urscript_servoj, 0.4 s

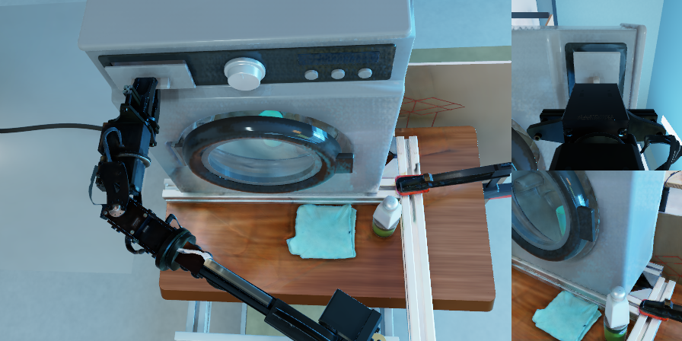R joints 60 -7 5 -89 59 0, 293 238 433, 100 0 0, 0 0 100, 7. Camera -35 10 952, 39 15 -91, 6 -99 -14
servoj([1.0465, -0.1210, 0.0909, -1.5565, 1.0332, -0.0081])
rq_move(220)

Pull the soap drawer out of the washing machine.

servoj([1.1681, -0.1870, 0.1510, -1.5557, 1.1453, -0.0212])
rq_move(255)
